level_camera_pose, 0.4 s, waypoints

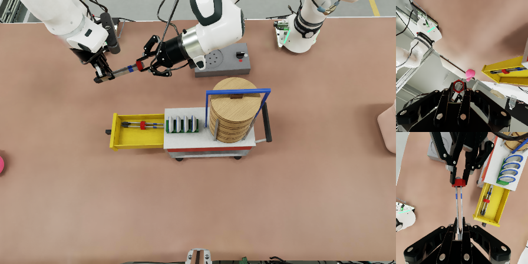R -310 613 438, 7 100 3, 34 0 -94, 16. L -203 612 475, -91 41 -8, 30 51 -81, 32. Camera 933, -2 94 35, 100 2 0
R423653359507600503534500406016 L449653369409541492530551419032

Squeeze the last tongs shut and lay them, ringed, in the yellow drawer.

R422653359508600503534500406000 L450654369410543493530550419000
